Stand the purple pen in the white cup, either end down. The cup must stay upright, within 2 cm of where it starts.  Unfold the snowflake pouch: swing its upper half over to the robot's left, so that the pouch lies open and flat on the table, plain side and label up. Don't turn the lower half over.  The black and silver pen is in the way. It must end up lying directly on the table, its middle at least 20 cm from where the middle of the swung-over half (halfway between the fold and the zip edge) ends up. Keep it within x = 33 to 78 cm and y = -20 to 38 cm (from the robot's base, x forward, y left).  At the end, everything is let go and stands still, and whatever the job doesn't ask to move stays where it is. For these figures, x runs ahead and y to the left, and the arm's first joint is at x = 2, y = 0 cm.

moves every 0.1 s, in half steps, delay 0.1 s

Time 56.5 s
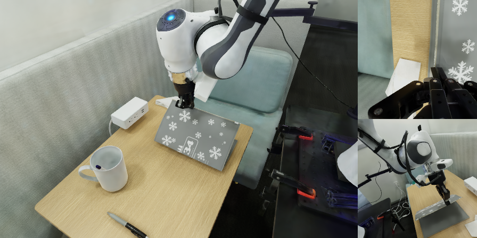C542 R512619400520592533454538420004e575470359

R503422458554494474495
R497430459554494474495
R495440457553494476495
R491450457553494476495
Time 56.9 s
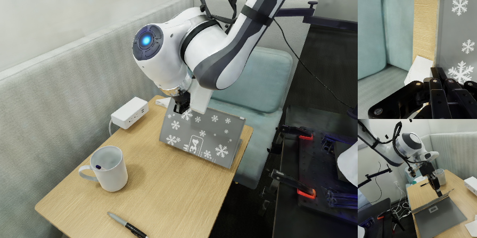C542 R512609392531578555464563431004e572468348

R488462454553492476495
R484472454555492477495
R482480451555492477495
R480486451555494479495
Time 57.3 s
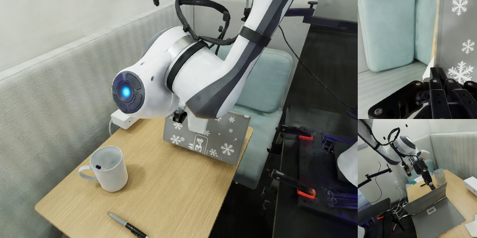C542 R512602383537557574476582448004e565472340

R480490451555494479495
R480492453555494479495
R476502453555496479495
R470510450557496481495
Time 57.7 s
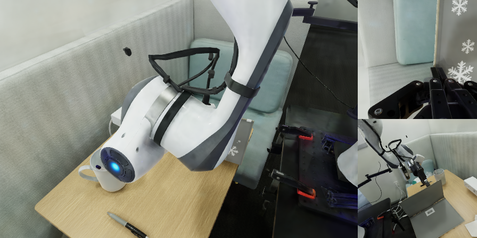C542 R511600375539532586488595470004e555483332

R472522466542498487495
R476532481527500493495
R479534489516502498495
R479530491510502499495
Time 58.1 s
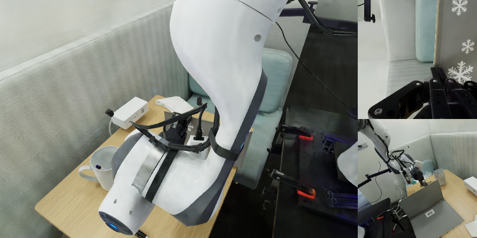C542 R508605368539513591496599487004e546497324

R476524481508502501495
R476524469506500501495
R475526459
R476532453
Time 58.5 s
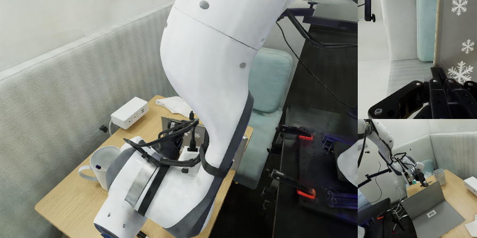C542 R505608366539511591496599490004e543503322

R483532458
R488528464
R492526471483504508540
R493522475466504514540
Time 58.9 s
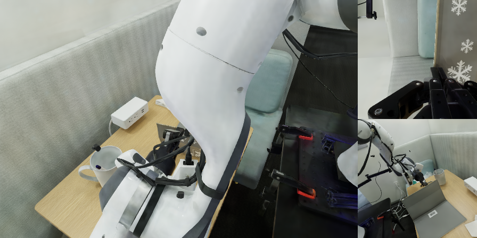C542 R503610361538509592496600492004e542508319

R490532469451504520539
R492532465443506523530
R495534461443504523519
R499534456443504523511
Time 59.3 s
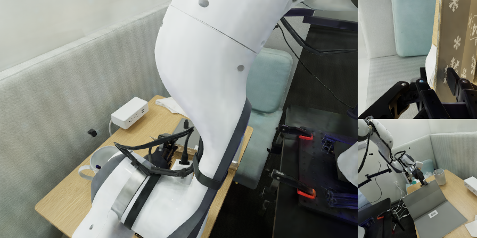C542 R499616356537527589489596475033e543504321

R502542452445502521500
R504548450445502521500
R504556450445502521500
R504560452445502521500
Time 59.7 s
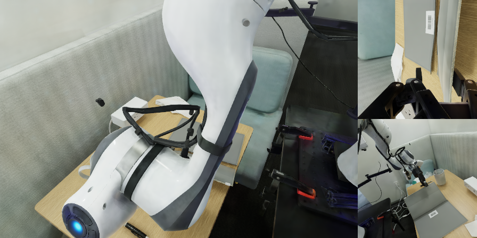C542 R494626348531558575477581447044e546496329

R506560454447502522500
R506558454447502522500
R502548448447504522500
R499536441447502522500
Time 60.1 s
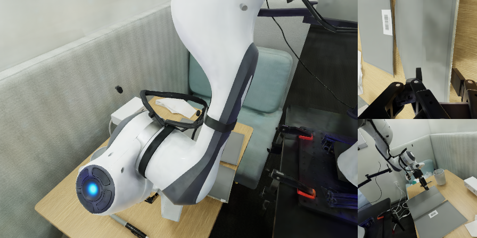C542 R492637342524577559469563429044e547494335

R496498437447502522500
R494466435447502522500
R498406449447500522540
R504356464447498522540
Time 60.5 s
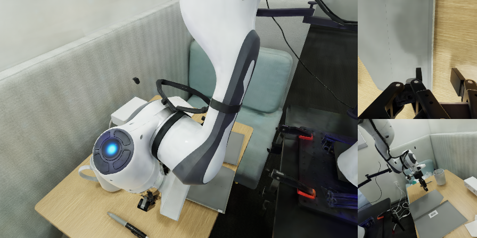C542 R488643331513594531461534414045e551491344

R516372486464498514540
R528406501483498508531
R534450500494498503521
R533480490496496500512
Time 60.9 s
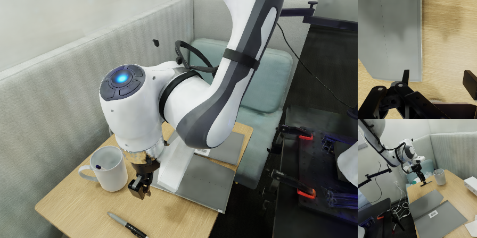C542 R485628329505599514459515410080e560480351

R528490487
R521490495
R514486500
R508486503
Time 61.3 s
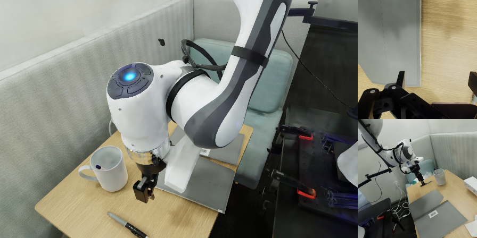C542 R488628327505599512460514409087e561479350

R503488504
R500494502
hold
hold
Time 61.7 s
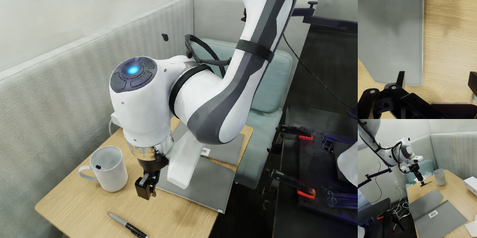C542 R489625328505599512460513409087e563477350

R498504498
R498504498
R498504498
R498504498
R498504498
R498504498
R498504498
R498504498
R498504498
R498504498
R498504500
R496502500
R496500500
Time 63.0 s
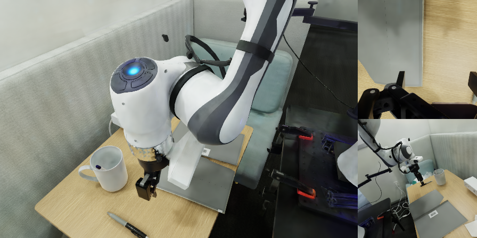C542 R489626328505599512461513409087e563477350

R496500500
R496500501
R496500501
hold
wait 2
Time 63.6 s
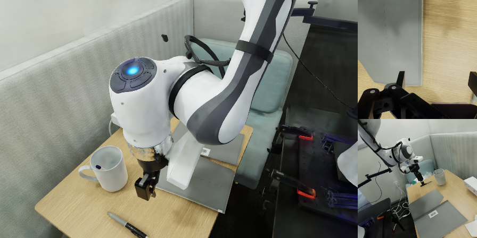C542 R489626328505599512460513409087e563477350

hold
hold
hold
hold
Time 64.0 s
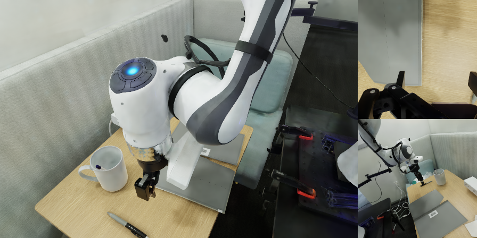C542 R489626328505599512460513409087e563477350

hold
hold
hold
hold
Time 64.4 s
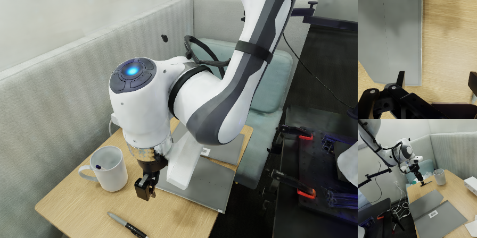C542 R489626328505599512460513409087e563477350

done
